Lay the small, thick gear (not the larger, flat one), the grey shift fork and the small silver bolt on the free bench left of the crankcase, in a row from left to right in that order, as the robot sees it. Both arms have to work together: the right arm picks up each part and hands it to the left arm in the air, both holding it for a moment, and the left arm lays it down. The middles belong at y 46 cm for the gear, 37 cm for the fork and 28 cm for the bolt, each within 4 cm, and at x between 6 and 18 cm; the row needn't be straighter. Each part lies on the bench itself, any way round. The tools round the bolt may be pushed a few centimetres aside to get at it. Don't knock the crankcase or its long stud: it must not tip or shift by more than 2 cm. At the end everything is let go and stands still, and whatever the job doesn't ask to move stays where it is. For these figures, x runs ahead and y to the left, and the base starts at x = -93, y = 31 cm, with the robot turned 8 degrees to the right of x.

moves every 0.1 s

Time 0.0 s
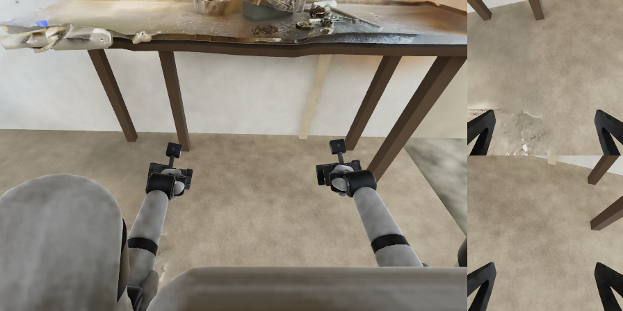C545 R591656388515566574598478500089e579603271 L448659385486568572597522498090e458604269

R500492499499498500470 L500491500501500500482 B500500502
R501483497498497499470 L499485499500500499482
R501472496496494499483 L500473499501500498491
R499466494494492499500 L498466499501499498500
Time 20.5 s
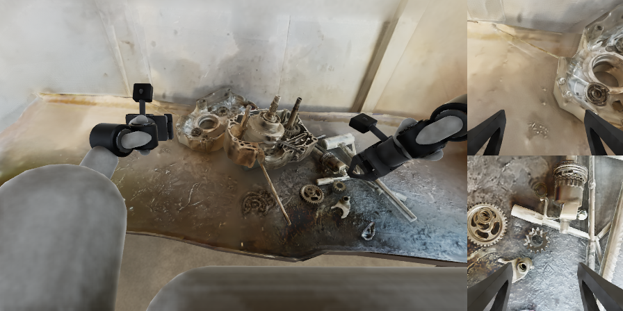C546 R578613349481591536587499549058e616527267 L443604390501550587600500499071e427587269

R496520485504512504500
R497520491502507502500
R496519496
R495515502
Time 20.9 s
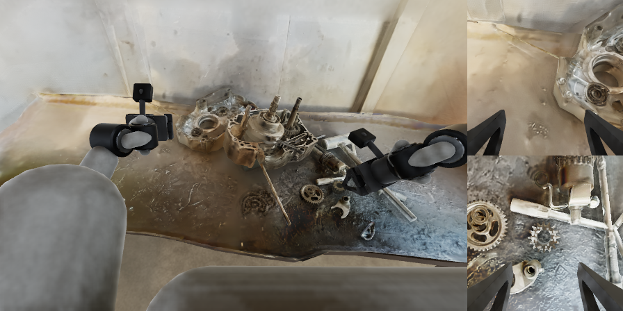C546 R576620346482590539591501541058e616530266 L443604390501550587600500499071e427587269

R496512502
R497508501
R499507502
R499507503
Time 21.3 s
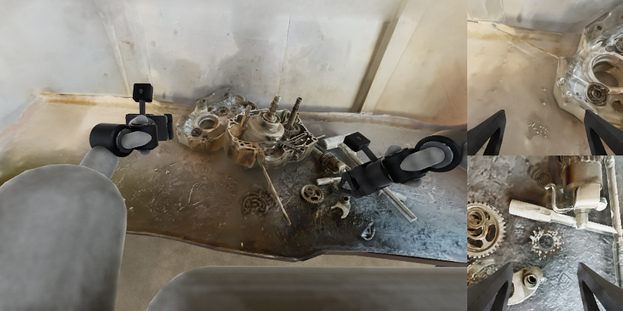C546 R575624347482590539591501541058e616534268 L443604390501550587600500499071e427587269

R498507502
R498506503
R498506504
R499504503
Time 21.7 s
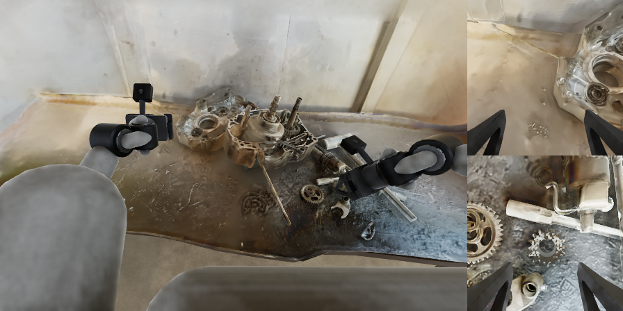C546 R575627348481590539591501541058e615536269 L443604390501550587600500499071e427587269

R499500502
R501498502
R501498502
R501498502
R501498501
R501498501
R500498501
R500498501
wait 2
R499503503499501500500
R498506506
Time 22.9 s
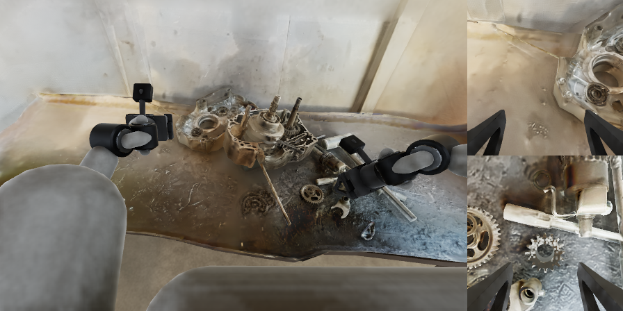C546 R575628350482590540591500541058e615537270 L443604390501550587600500499071e427587269

R496506505498501500500
R497508501
R498507501
R498507500
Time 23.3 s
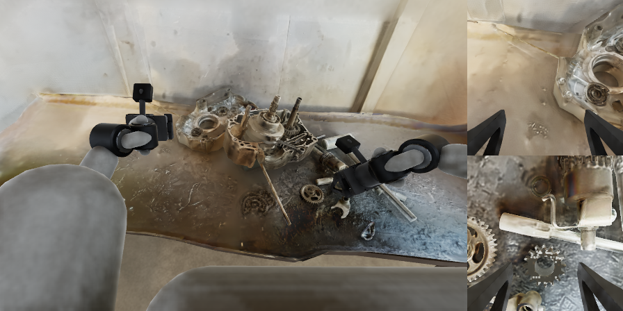C546 R574630351482590539592501540058e614540272 L443604390501550587600500499071e427587269

R498507500
R499507500
R499505499
R499502499
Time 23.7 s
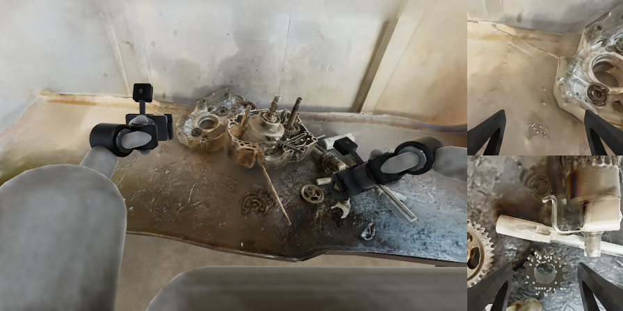C546 R573632352482590539592501540058e614542273 L443604390501550587600500499071e427587269

hold
hold
R501501498
R501501498
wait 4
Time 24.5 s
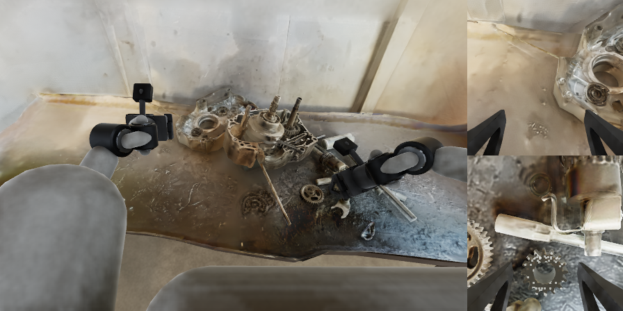C546 R574632352483591538592500540058e614542273 L443604390501550587600500499071e427587269

R500499500500500500460
R500499500500500500460
R499499500500500500460
R499500499500500500466
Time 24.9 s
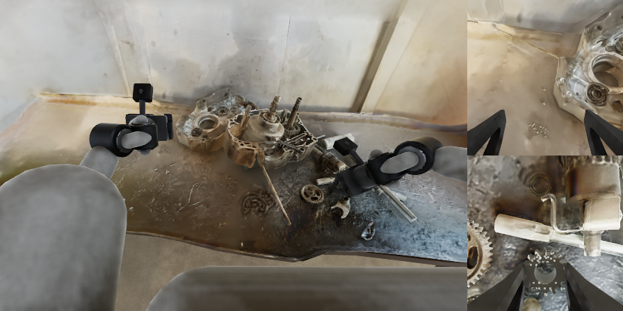C546 R574632352483591538592500540034e614542273 L443604390501550587600500499071e427587269

R499499499500500500466
R499499499500500500466
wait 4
R500491500 L504498497502503500500
R500483500 L508496495503505499500
R499470500 L515494491506509499500e505511484
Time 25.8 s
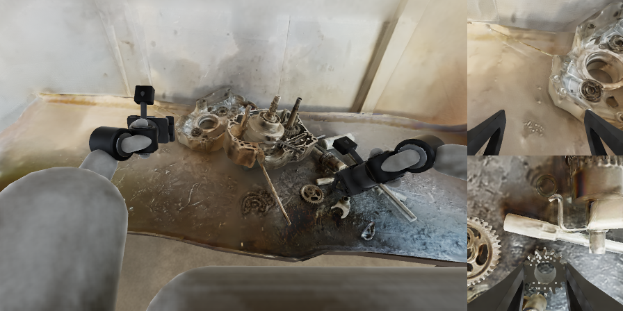C546 R572629351482591537591502540034e614540272 L446603389506547588600500494071e427588266

R501461503 L517491490508511498500e507513480
R497460504501500505490 L523493486508513497500
R494463503499499510490 L526493484509514497500
R493464503498499514490 L524490483511515498500
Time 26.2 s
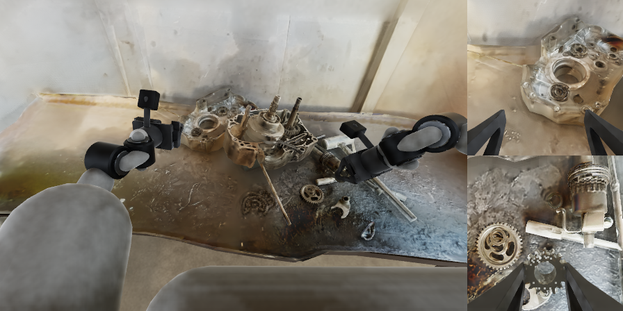C546 R570616351473589536591511541034e615532270 L455600384524535590597498475071e427591258

R491463504499498516490 L525491482511516498500
R488463503499498517490 L526492481510516499500
R488463502499499518490 L526491482510516499500
R486462504499499518490 L526489482511516498500
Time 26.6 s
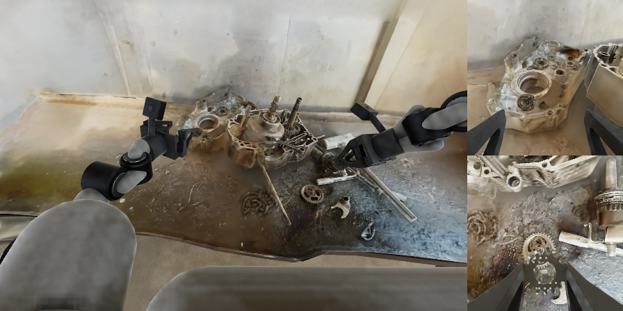C546 R565603351450581532584535542034e616526267 L465597377546521587589500453071e424590250

R488463504499499517490 L525490482511516498500
R485467503499498517490 L526490482510516498500
R484470502498499517490 L526490482510516498500
R482477502498499518490 L526491482511516498500
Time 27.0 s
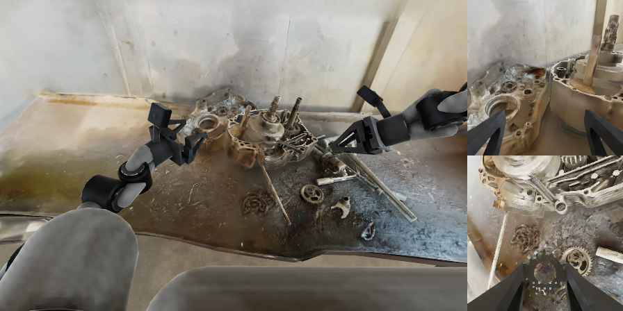C546 R558593351433569528573553542034e616523265 L474592370562507578578505437071e424590246

R482480502499498518490 L526493482510516498500e497496499
R481485502499498518490 L525495482509516498500e497495502
R478488501498499518490 L525492482510516499500
R475491501498499519490 L525491483511516499500
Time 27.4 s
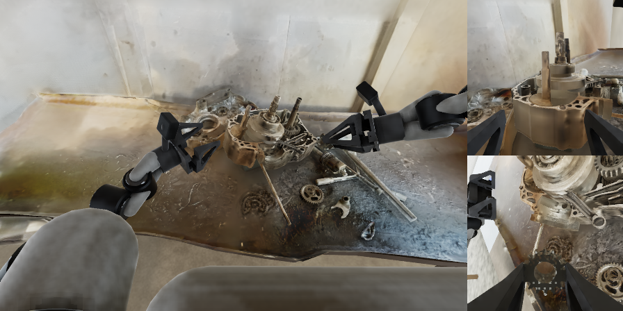C546 R550587351416549525555572542034e616526267 L486590361580494559559514421071e423590247

R474492501498498519490 L525489483511516498500
R474494500498498518490 L524489484511516497500
R473494499498498519490 L525489483511516498500
R473493499498498519490 L525488484511515498500
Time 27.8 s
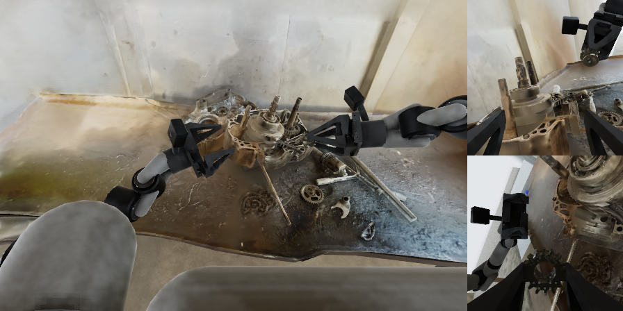C546 R539585351406527521533585541034e615533270 L496587354591484538541525412071e426592250

R474496499497499519490 L524488484511515498500
R474495499497499519490 L521489486510514498500
R475495499497498519490 L518490488509512498500
R476494499498498519490e495531507 L514492491507509498500
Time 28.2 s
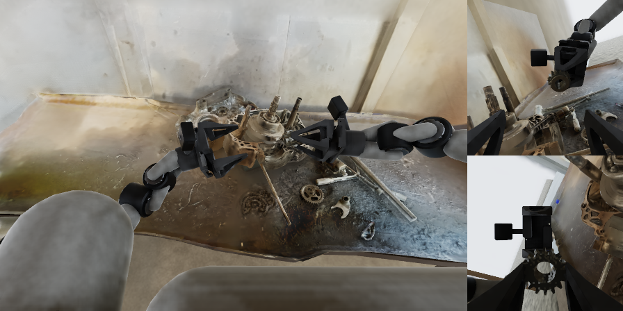C546 R529585350402503518510592538034e614542273 L504583348596477518525535410071e429593255

R476494499498498519490e494533506 L512494493505507499500
R471495496498499515490 L506496496503504500500
R467495495498499511490 L502497499
R476494497499499506490
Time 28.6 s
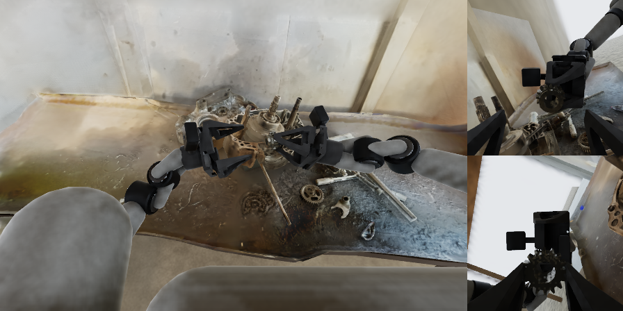C546 R519584349402486517493593535034e611553275 L506583347596476513521537410071e430594257

R480494497501500503490 L501498499
R482495498 L501498499
R482496496 L501498499
R484496496 L501498499
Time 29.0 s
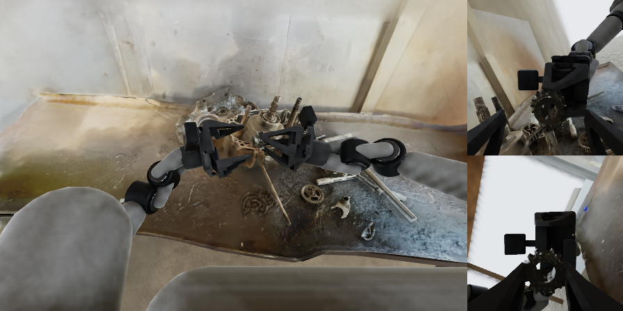C546 R512584348403485517492593536034e610555276 L506583347596476513521537410071e431594257

R488496498
R491496499
R491496498
R491496497
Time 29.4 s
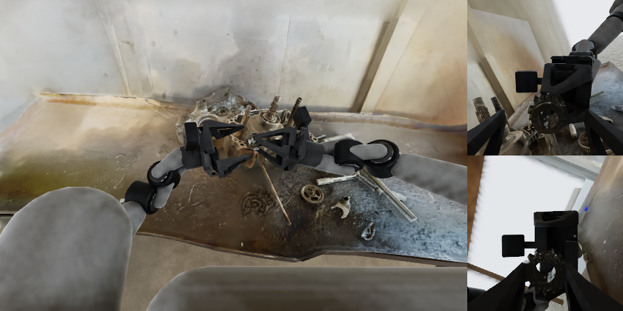C546 R509583347403485517492593537034e609557277 L506583347596476513521538410071e431594257

R491496498
R491497498
R493497499
R496497499
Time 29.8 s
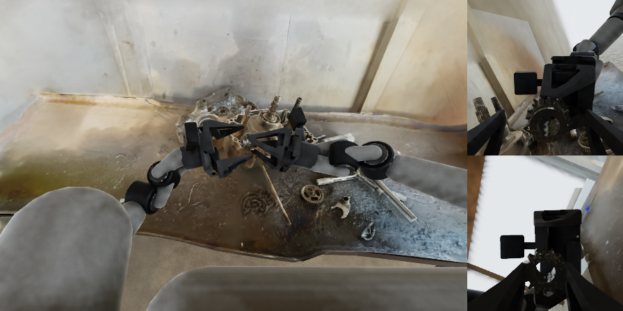C546 R506583347403484517491593536034e608558277 L507583347596476512521538410071e431594257

R498497500
R499497500
R499497500
R499497500
R499498500
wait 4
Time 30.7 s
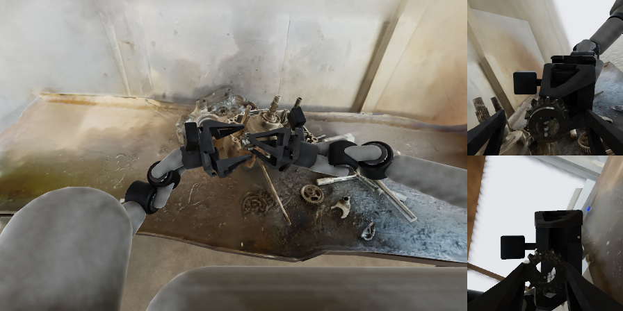C546 R506583347403484517491593537034e608558278 L507583347596476512521538410071e431594257

L500500500500500500460
L500502500500500500460
L500502500500500500460
L500502500500499500465
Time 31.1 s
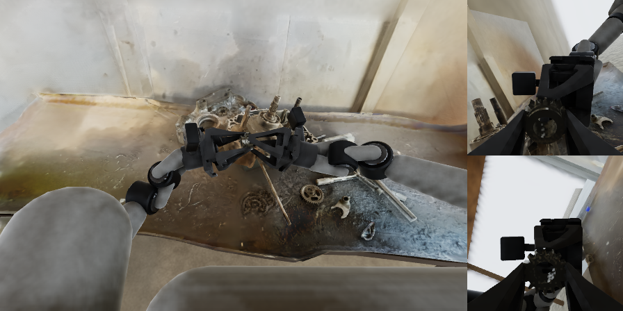C546 R506583347403484517491593537034e608558278 L507583346596476512521538410034e431594257

L499501501500499500468
L499501501500499500468
L499500501500499500468
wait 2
R500499499499500500524
R500499499499500500524
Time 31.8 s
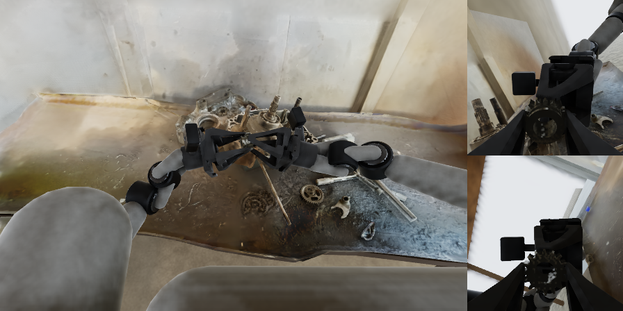C546 R506583347403484517491593537044e608558278 L507583346597477512520539410034e431594257

R500499500500500500521
R502501501
L499498501
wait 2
L500498500
hold
R509500499
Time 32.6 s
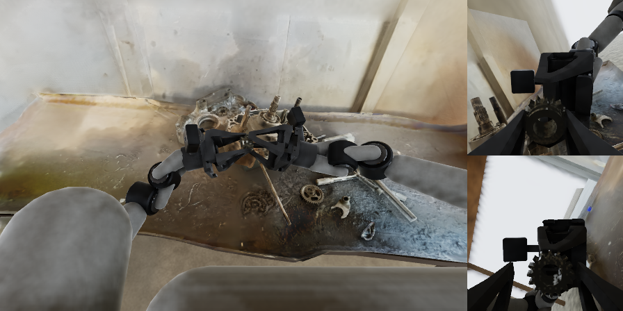C546 R506582346403484517491593536056e608558278 L507583346597477512520539410034e431594257

R517502498
R529503496 L493500499
R535504495 L485502498
R528505496 L486504498
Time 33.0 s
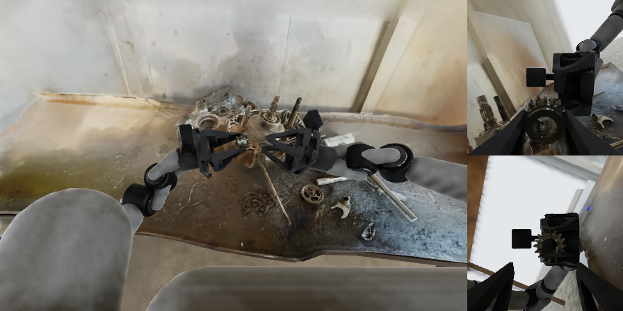C546 R516584345403484517491593537056e612553274 L504583347596475513522538410034e430594256

R518503497503496495500 L481508498500501502490
R515502496507492491500 L473510497499501503490
R516499499511490489500 L470512499496499510490
R516497501512490488500 L476512498494498515490
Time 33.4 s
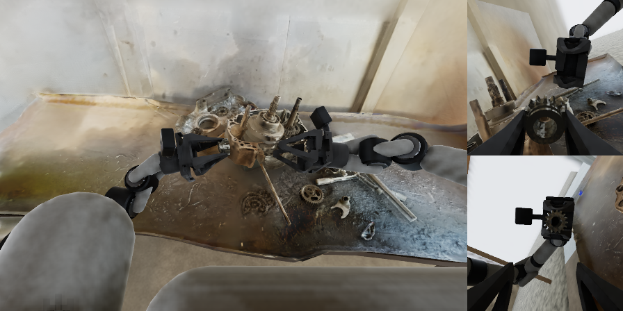C546 R521586343400493507496590543056e613549274 L494587347597481515521537409034e426591254

R514499500511490488500 L478511499493498517490
R514499499511489488500 L475512501492497517490
R516499500511489488500 L473514501491497518490
R516498500511490488500 L473515500491497518490
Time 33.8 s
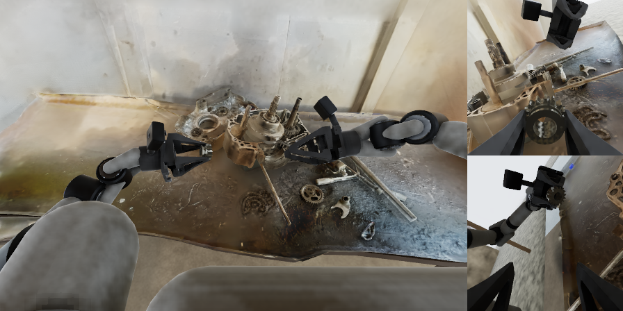C546 R528587342401513490505581559056e613544276 L482593348597509521517531406034e415579251

R515498500511490488500 L472514500492497518490
R516499499511489488500 L472514500492498517490
R517498500511489488500 L473515500491498517490
R517499500510490488500 L473516500491497517490
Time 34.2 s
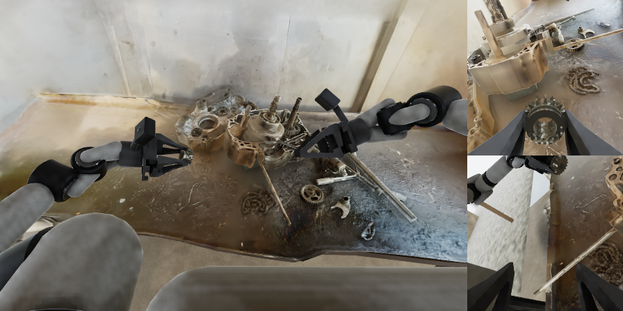C546 R533588341407530479507571570056e613540277 L471597349592531523515525404034e409569250

R517499500510490488500 L473515499491498518490
R517498499511490488500 L474515498491498517490
R516497499511489488500 L473515499491498517490
R515497498511489488500 L473516498491498517490
